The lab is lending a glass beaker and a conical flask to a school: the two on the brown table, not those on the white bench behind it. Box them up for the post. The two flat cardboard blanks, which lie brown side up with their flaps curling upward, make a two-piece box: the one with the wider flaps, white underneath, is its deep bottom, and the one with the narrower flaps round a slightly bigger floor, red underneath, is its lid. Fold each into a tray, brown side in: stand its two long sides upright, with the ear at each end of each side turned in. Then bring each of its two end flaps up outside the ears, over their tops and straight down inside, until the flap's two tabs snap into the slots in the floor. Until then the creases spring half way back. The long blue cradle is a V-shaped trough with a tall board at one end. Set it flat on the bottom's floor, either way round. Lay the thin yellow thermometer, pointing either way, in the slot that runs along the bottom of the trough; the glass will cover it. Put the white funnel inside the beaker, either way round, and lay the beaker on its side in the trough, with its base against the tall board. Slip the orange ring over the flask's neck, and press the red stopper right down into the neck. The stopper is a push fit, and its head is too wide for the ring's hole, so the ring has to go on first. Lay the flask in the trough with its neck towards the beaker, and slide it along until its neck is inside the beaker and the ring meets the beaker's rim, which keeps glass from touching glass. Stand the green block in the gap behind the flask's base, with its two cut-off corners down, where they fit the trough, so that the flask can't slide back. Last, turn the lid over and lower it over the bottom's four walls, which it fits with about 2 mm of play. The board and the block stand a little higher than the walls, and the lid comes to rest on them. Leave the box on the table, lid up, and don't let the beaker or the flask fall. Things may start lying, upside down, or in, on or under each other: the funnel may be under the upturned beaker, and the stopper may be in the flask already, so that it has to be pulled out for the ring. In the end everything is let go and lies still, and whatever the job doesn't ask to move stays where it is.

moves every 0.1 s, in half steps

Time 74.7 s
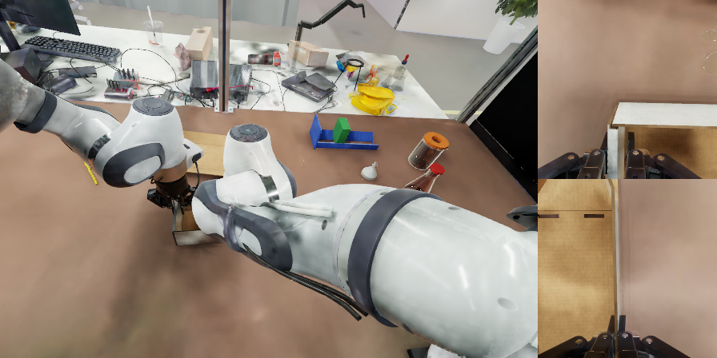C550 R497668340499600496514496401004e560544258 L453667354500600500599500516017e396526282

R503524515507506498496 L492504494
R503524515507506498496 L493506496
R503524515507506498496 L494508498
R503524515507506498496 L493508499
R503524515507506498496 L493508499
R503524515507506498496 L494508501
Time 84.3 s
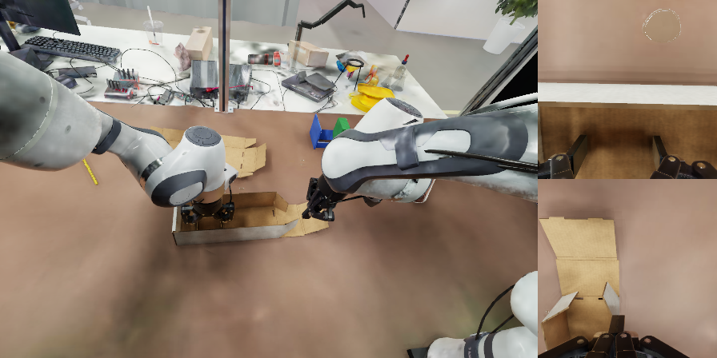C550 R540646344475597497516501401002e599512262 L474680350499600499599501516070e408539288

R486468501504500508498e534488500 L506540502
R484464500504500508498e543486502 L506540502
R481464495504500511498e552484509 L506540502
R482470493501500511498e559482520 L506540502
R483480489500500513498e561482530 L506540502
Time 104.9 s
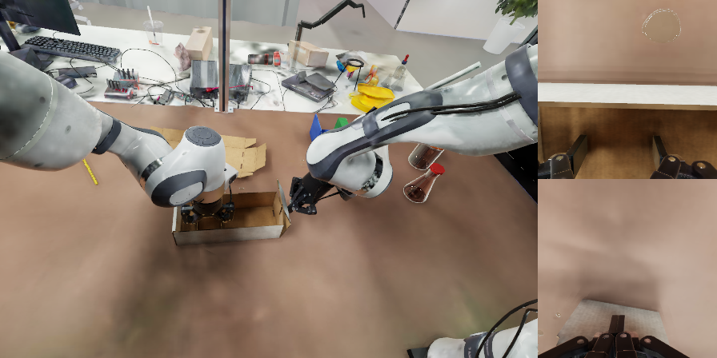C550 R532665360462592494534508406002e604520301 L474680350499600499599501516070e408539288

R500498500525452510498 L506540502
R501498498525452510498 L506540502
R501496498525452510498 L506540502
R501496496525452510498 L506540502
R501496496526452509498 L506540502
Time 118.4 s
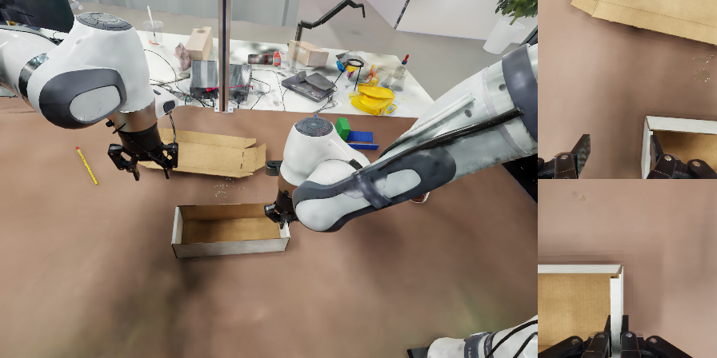C550 R529665346501600499599499512010e596519293 L439633357499600502598501519064e382513266

R505520494 L424456466497504497500
R503518497 L423454465495504496500
R501514498 L420452465495506496500
R500512500 L412450466495506496500
R500510500 L427456468495504496500
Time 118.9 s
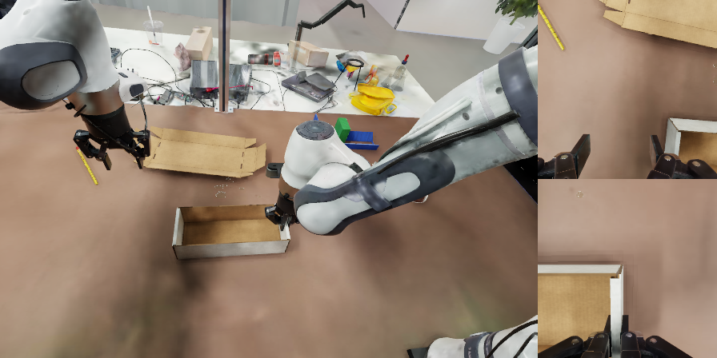C550 R529666346501600499599499512010e596519293 L425626357498600501598502518064e376509260

R500510500 L427456466497504495500
R502510501 L426456464497504495500
R503508500 L417452465495504496500
R503504503 L432460467495504496500
R503500503 L430458468497506495500
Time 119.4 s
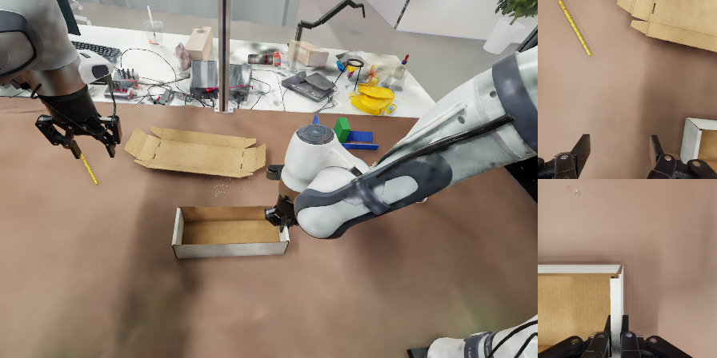C550 R529667345500600499600500510010e596520294 L411619358498600501598502519064e371507253

R502498504 L429458467497506495500
R502498504 L423456467498506496500
L433462468498504496500
L439464467498506496495
L447470467497506497495
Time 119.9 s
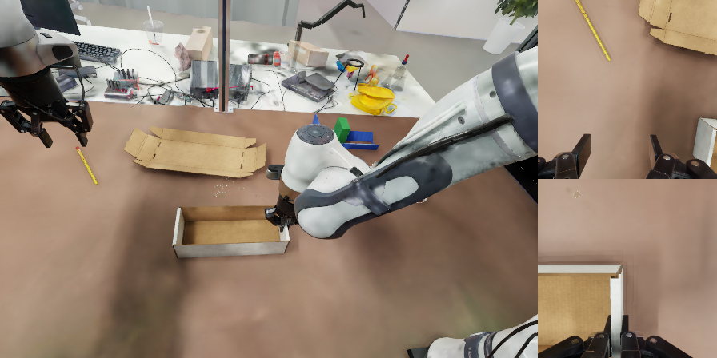C550 R529667346501600500599499510010e596520294 L399612358499600501598501519061e367506248

L454474467497506497500
L460478470497506497500
L467480470497506497500
L472484471498506499500
L475484471498506499500
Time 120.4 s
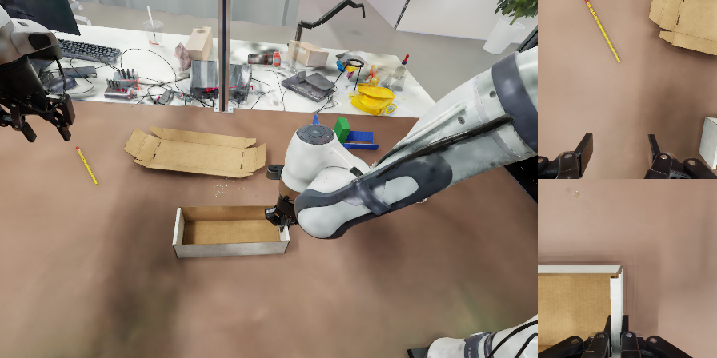C550 R529667346501600500599499510010e596520294 L392609358500600501598500519059e365506246

L477486471498506499500
L477486471497506500500
L477486471497506500500
L482488472497506500500
L486490473498506499500
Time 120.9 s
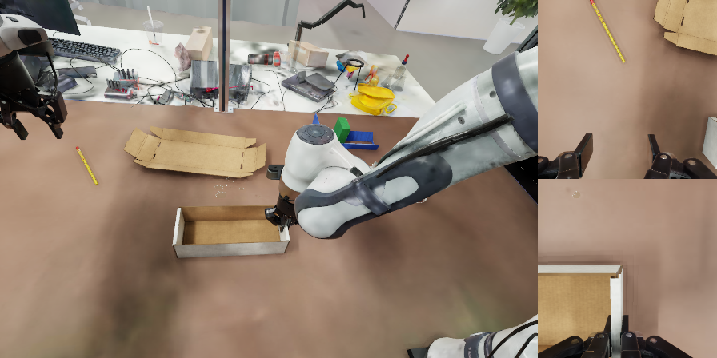C550 R529667346501600500599499510010e596520294 L389608358499600501598501519059e364506245

L490492474498506499500
L493494474498506499500
L495494472498506499500
L495496472498508499500
L495496475498506499500
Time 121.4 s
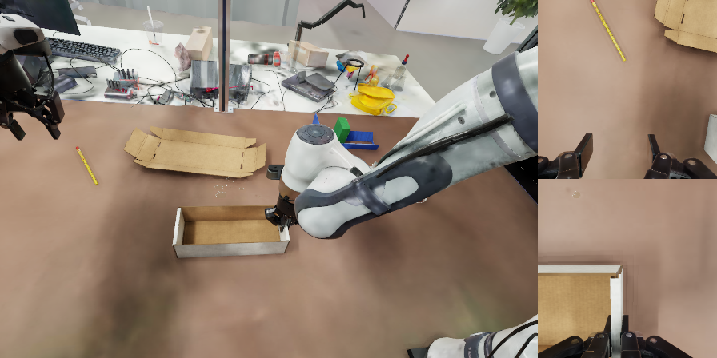C550 R529667346501600500599499510010e596520294 L389607356499600500598500518059e364506243

L497496482
L499498489
hold
hold
L502502504
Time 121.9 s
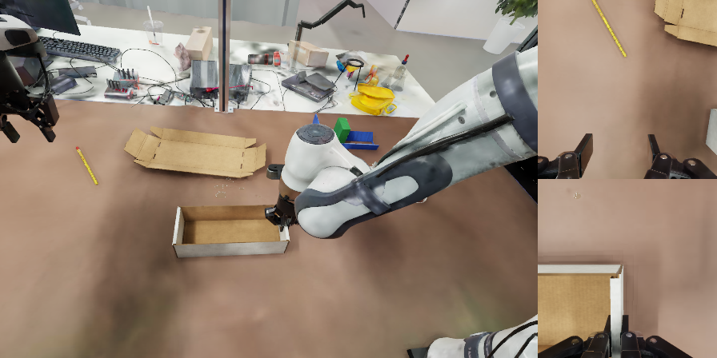C550 R529667346501600500599499510010e596520294 L388607354500600500599500516059e363506241

L502502504
L501502506
L501502506
L501502506
L501502506
L501502506
L502502504
L503502505
L503500505
L503500505
L503498505
L503498505
L503498505
L502498504
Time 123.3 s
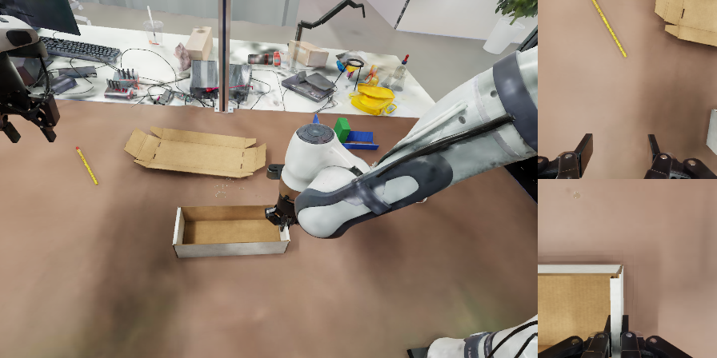C550 R529667346501600500599499510010e596520294 L388607354500600500599500516059e363506241

R500500500500500500514
R500500500500500500505
R500500500500500500505
hold
hold
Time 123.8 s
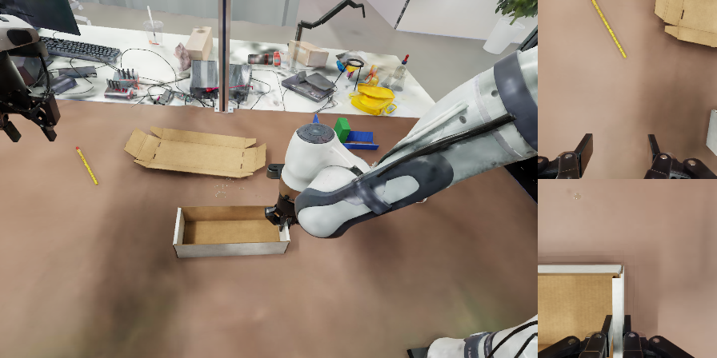C550 R529667346501600500599499510014e596520294 L388607355500600500599500516059e363506242

hold
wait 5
R500502500500500500516
R500502500500500500516
R500502500500500500513
hold
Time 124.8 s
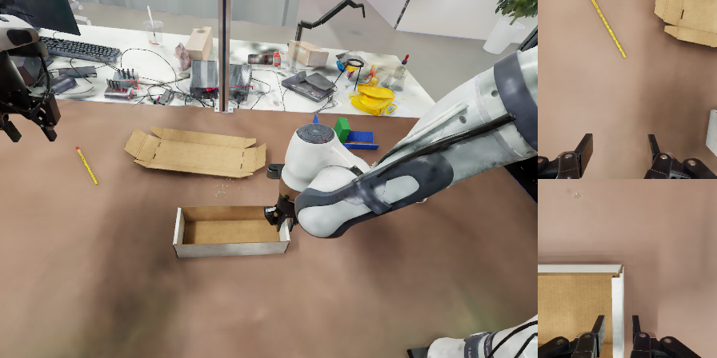C550 R529667346501600500599499510030e596519293 L388607355500600500599500516059e363506242

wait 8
R500464500
R500426500
R498388499
R498362499
R499388494
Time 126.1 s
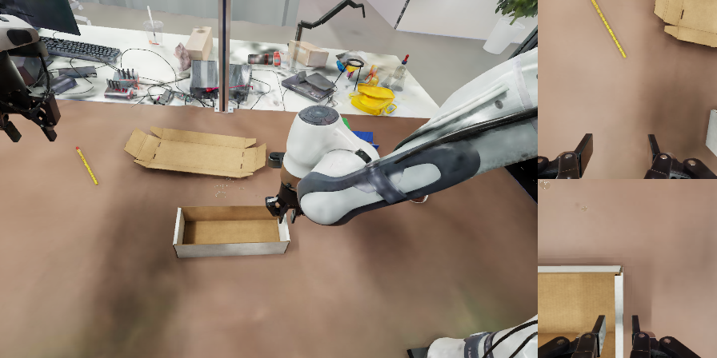C550 R529655347502600501599498510030e600516289 L388607355500600500599500516059e363506242

R499426489
R499466486
R500492484
R500500484495498503500
R499500489
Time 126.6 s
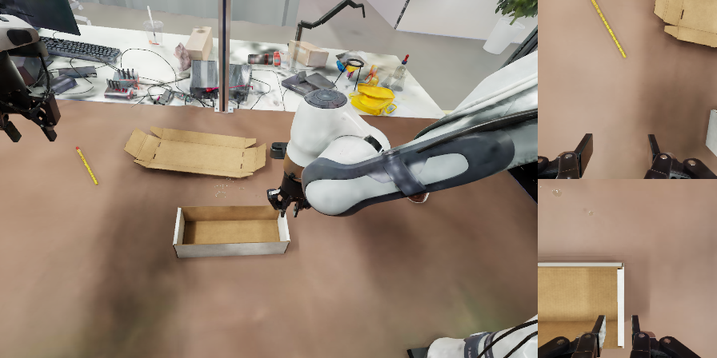C550 R529648346501600500599499510030e604513285 L388607355500600500599500516059e363506242

R499498494
R500496500
R503496503
R503496503
R503496503
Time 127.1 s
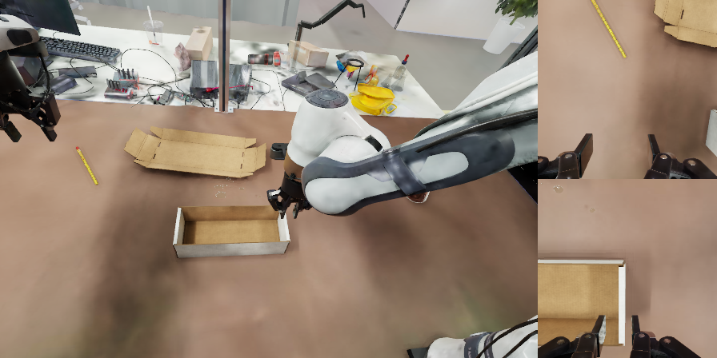C550 R529648346501600499599499511030e604513285 L388607355500600500599500516059e363506242

hold
hold
hold
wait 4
R514500527
R528500554503502500500
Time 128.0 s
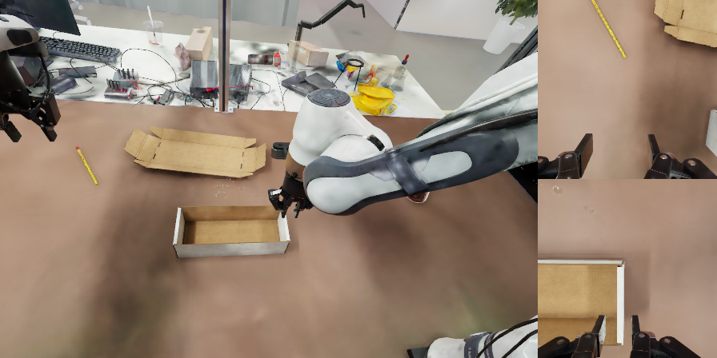C550 R530648346501600499599500511030e605513285 L388607355500600500599500516059e363506242

R541500578506502499500
R534498569
R533498576507500501506
R532498581508498499506
R536500592508498499505
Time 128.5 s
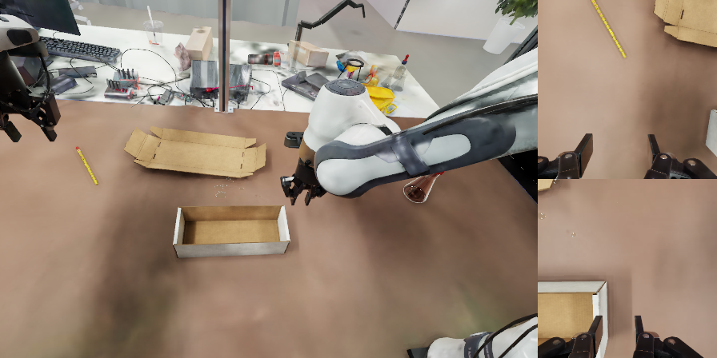C550 R538647357499600501600500509036e607513287 L388607355500600500599500516059e363506242

R527502580507498498500
R531504585507498498500
R531508591507498498500
R535510602510498498500
R525512586508498496500
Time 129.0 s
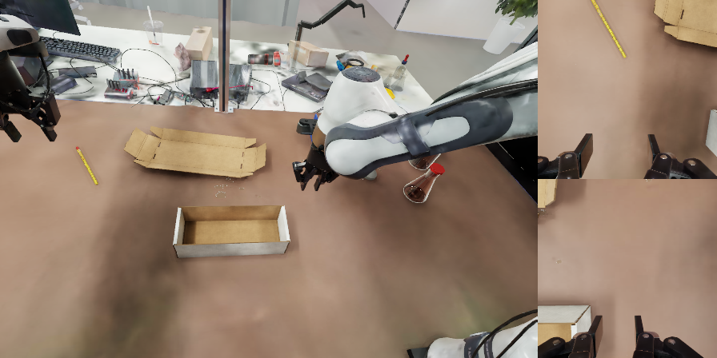C550 R545646370499600504600501509036e608513290 L388607355500600500599500516059e363506242

R528514588508498496505
R528512591508498496505
R534512603508498496500
R528512588507498498500
R530512592508498496500
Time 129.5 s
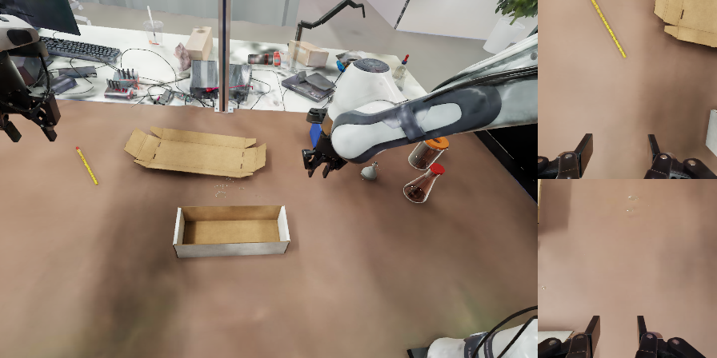C550 R552645382498600507600501508041e609515294 L388607355500600500599500516059e363506242

R530514595508498496500
R535512605508498496500
R528514588508498496500
R530514592508498496505
R533514595508496496505
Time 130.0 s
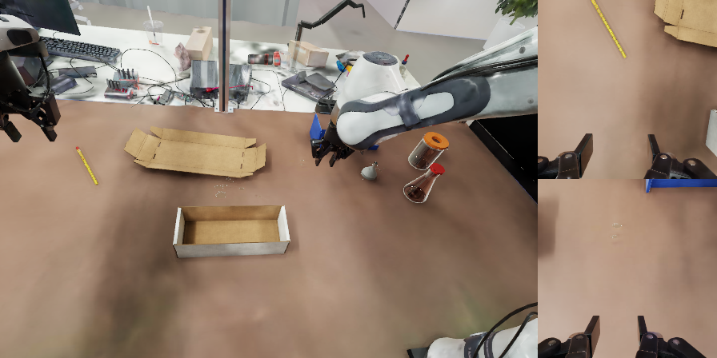C550 R559645394498599510600501508044e609517299 L388607354500600500599500516059e363506242

R538512604508496496505
R530512590505498497500
R532514594507498498500
R530514595507498498500
R534514603507498498500
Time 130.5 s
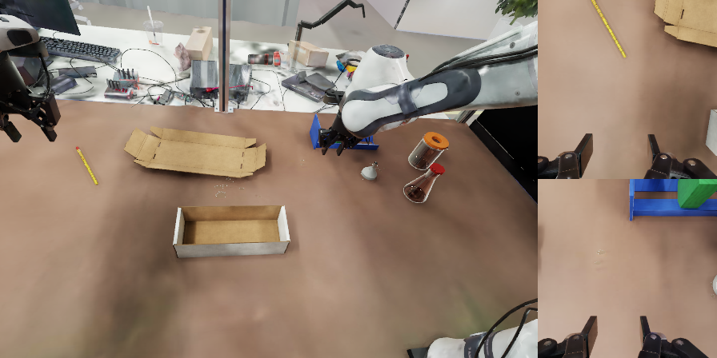C550 R567645407498599514600501509046e610520304 L388607354500600500599500516059e363506242

R527514587505500497500
R528514591507500498505
R529516594506500499505
R534514603506498499500
R528514588
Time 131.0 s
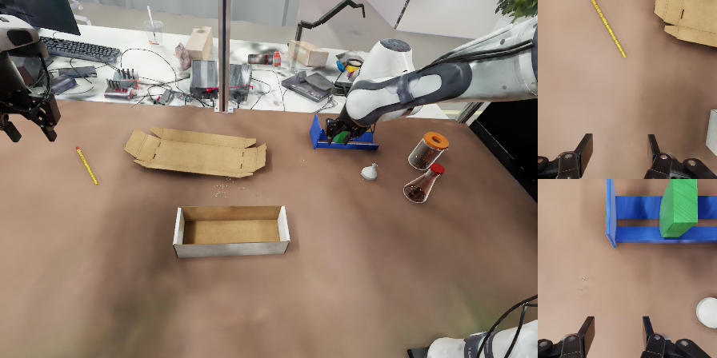C550 R574644420498598517600501509052e610524310 L388607354500600500599500516059e363506242

R531516591504500498500
R532516594504500498500
R535514602505500497500
R526514584
R529516587503498497505
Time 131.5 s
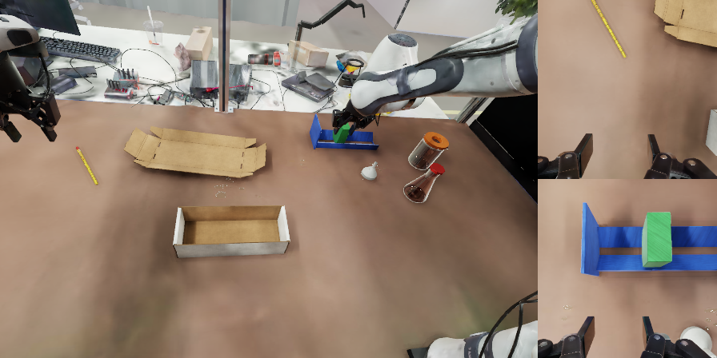C550 R581644433497598521600501508052e612528316 L388607354500600500599500516059e363506242

R533516589503498497505
R536514595504498498505
R531514582
R526516576
R519516568
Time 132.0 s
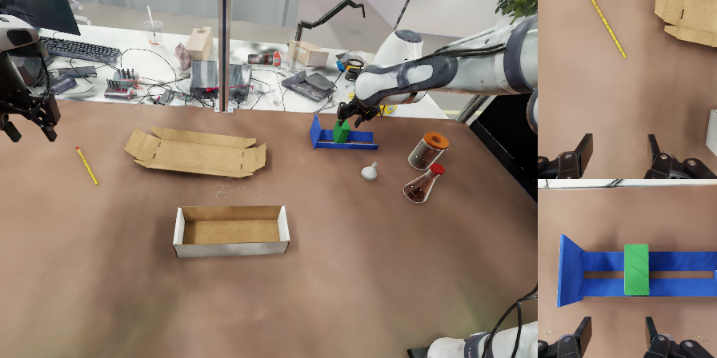C550 R588644445497597524600501508057e613534322 L388607354500600500599500516059e363506242

R513514563500498497500
R511514559
R508516550
R506516544501500498500
R504516539
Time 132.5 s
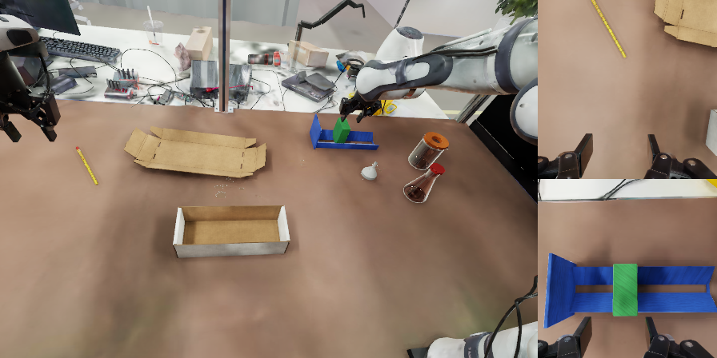C550 R591644451497597525600501508057e614538326 L388607354500600500599500516059e363506242

R503516537
R503514537
R505514535
R503514531
R500514526
